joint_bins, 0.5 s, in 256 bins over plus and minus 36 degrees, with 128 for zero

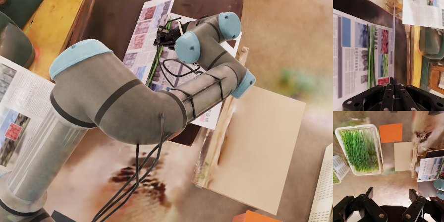R joints 46 -126 111 -95 -69 -42, 380 -329 598, 47 4 -88, -2 100 3, 88. L joints 71 -40 82 -108 -54 -37, 682 352 135, -12 67 -74, -13 72 68, 2. Camera 163 53 1363, 25 13 -96, 46 -89 0

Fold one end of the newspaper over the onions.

128 128 128 128 128 128 255 119 147 111 155 141 104 0
